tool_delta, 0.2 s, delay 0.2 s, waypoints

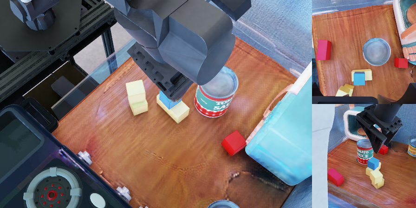R 17 430 251, 33 91 23, 61 -2 -79, 54. Camera 552, 0 89 45, 100 0 0

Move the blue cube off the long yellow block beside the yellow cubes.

R497496507502499500499
